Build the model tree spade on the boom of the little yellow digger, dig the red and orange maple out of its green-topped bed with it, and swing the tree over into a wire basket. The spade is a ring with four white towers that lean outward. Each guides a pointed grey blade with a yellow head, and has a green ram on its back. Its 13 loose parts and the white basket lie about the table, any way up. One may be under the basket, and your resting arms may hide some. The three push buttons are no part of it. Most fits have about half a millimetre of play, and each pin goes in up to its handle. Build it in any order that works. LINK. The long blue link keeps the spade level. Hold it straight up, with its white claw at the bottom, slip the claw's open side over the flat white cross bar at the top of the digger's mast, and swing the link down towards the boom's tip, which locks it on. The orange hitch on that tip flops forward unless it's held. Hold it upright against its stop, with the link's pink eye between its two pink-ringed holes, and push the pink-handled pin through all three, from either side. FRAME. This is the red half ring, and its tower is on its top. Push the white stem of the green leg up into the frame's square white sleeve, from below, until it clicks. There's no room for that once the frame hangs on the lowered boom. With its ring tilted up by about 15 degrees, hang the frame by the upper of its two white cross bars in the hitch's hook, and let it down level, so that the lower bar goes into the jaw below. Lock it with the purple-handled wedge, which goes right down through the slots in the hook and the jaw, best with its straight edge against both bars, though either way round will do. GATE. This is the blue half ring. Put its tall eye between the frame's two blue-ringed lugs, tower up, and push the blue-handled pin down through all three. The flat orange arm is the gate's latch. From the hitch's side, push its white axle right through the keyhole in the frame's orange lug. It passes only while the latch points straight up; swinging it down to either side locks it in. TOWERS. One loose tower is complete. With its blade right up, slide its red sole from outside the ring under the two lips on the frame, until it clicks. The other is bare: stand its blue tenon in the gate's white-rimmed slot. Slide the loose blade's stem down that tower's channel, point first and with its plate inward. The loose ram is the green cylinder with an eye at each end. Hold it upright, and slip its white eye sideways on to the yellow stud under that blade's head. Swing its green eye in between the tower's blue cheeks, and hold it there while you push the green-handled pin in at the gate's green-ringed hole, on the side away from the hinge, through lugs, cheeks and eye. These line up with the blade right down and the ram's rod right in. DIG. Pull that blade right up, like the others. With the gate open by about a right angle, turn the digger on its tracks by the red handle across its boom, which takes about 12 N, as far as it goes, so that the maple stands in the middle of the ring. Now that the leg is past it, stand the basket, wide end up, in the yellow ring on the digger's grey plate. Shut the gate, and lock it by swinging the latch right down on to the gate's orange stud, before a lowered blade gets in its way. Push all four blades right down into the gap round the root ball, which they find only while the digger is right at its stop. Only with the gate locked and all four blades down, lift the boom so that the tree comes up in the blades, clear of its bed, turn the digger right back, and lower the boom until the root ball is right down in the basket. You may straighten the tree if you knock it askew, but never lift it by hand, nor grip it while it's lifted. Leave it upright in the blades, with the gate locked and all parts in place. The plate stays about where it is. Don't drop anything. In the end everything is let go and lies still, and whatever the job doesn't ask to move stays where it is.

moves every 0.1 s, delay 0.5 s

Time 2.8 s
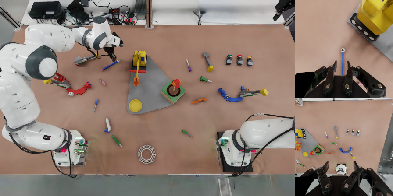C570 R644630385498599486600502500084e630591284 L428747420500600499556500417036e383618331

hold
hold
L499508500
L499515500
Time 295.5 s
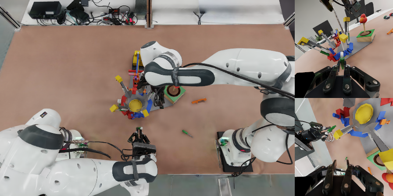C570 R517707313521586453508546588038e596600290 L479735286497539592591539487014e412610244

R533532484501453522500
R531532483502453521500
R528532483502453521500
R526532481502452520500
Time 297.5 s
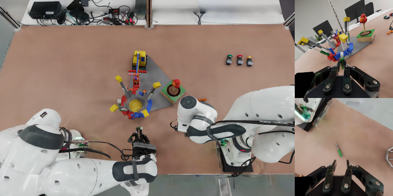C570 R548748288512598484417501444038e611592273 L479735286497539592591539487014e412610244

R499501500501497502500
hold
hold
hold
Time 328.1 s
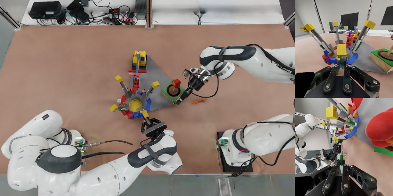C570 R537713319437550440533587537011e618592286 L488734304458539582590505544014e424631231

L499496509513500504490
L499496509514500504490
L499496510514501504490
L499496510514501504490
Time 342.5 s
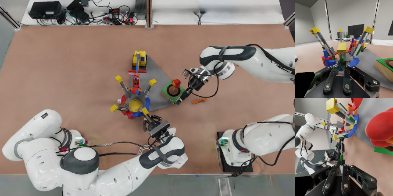C570 R537713319437550440533587537011e618592286 L488734309444519581583502556014e433649231

L500492503509501507490
L500492503509501507490
L500492502509501507490
L500492502509501508490
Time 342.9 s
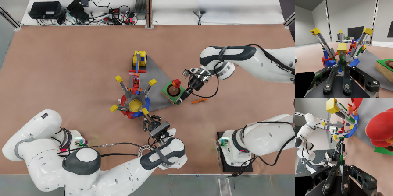C570 R537713319437550440533587537011e618592286 L488734309444516581583502556014e433651230

L500493502509501507490
L501493502508501507490
L501493501507500506490
L501493501507500506490
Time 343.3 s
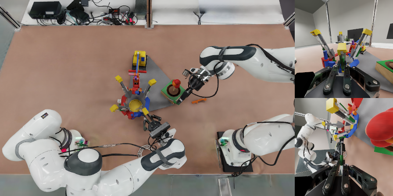C570 R537713319437550440533587537011e618592286 L487734310444512582583502556014e434653230

L501494501505500505490
L502496501503501504490
L502498501
L502498500
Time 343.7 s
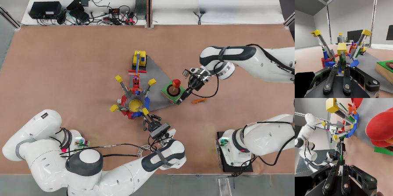C570 R537713319437550440533587537011e618592286 L487734310444508582583502556014e434656230

L502498500
L501498500
hold
hold
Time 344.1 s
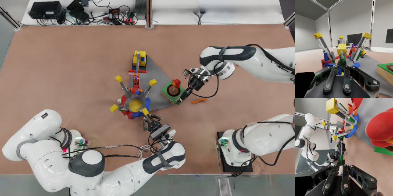C570 R537713319437550440533587537011e618592286 L487733310444501583583501556014e434659229

hold
hold
hold
hold
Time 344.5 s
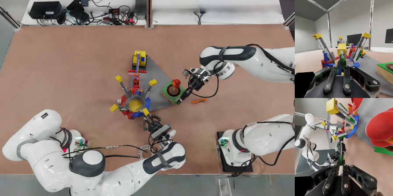C570 R537713319437550440533587537011e618592286 L487732310444501583583503556014e434659229

hold
hold
L499501501
L499502501
L499502501
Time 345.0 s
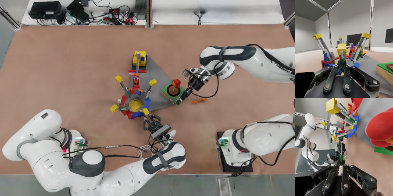C570 R537713319437550440533587537011e618592286 L488732310444501583583503556014e434659229

hold
hold
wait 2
R499495501504497501490
R498490502508494501490
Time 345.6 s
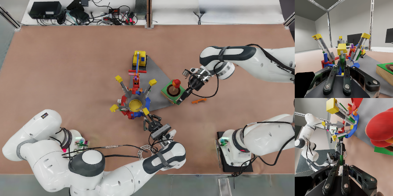C570 R537713319437550440533587537011e618592286 L487732310444501583583503556014e434658230

R495482505515489502490
R495475506521484503490
R492473508528478503490
R489473509534474504490
R485484511538471504490
R482494512540469505490
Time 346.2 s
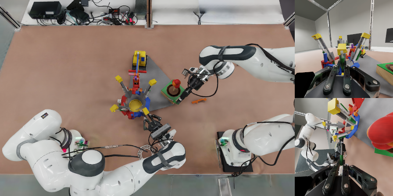C570 R536712320439551440531585541011e618592285 L487732311444502583583503556014e434658230

R480508513541467505490
R479518514540466505490
R477529515540466505490
R476537515539466505490
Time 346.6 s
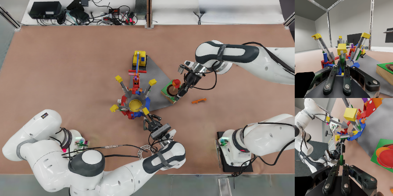C570 R532706324450567444517570569011e618591281 L487732311444502583583503556014e434658230

R474553512538467504490
R475565508537468503490
R478569503531472502490
R481567499527475501490
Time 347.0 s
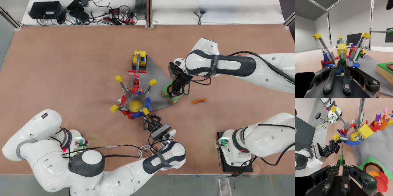C570 R524709329462585463489536593011e616591278 L487732310444502583583503556014e434658229

R485554497519481500490
R487541497514486500490
R489527496509490500490
R489516495506493500490
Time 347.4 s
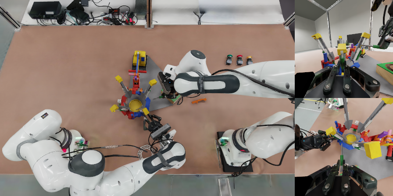C570 R515725333466593487460498592011e609593282 L487732310444502583583503556014e434658229

R489510495504495500490
R488507495503497500490
R492505498502498500490
R496503500
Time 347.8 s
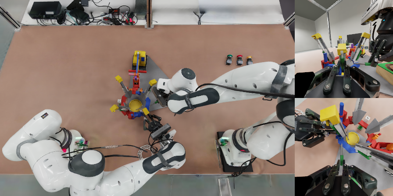C570 R510740331468595497448485584011e600598290 L488732310444502583583503555014e434658229

R499502502
R500500503
R501500503
R501500503
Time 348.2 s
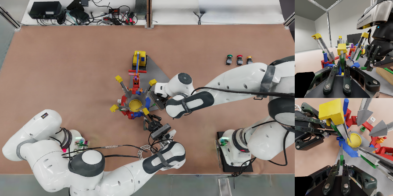C570 R506743329467594497445484582011e597600292 L488732310444502583583503555014e434658229

R501500502
hold
hold
hold
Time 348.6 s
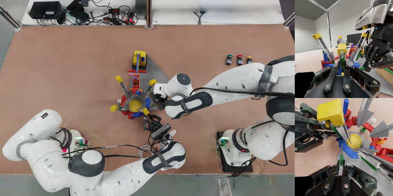C570 R506743329467594497445484582011e596601292 L488732310444502583583503555014e434658229

hold
hold
hold
R501500499
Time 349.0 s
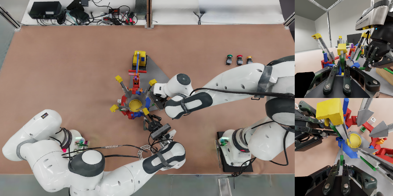C570 R506743330468595498444483581011e596601292 L488732310444502583583503555014e434658229

R499500497
R498500496
R497500495
R497500495
R497500496501501500490
R498501498
R499501498
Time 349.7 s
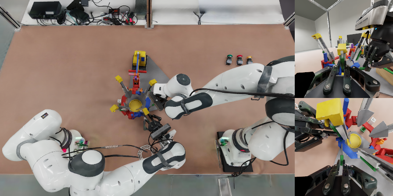C570 R506743329468595498445483581011e596601292 L488732310444502583583503555014e434658229

hold
hold
R502501500
R502501500
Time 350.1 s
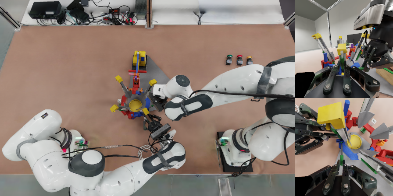C570 R504743328468595499445482582011e595601291 L488732310444502583583503555014e434658229

R502501500
hold
hold
hold
